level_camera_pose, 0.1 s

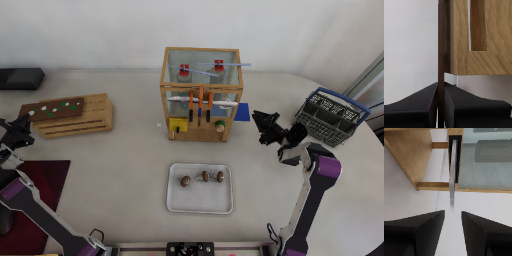R 279 725 515, -63 0 78, -1 -100 -1, 25. L -696 732 504, 15 0 99, 0 100 0, 6. Camera 848, 1 85 52, 100 -1 0
R570681379437500578499400499025 L326683376515500599500600500006

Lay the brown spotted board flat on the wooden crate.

R570681379437500578499400499026 L326686376514500599500600500000
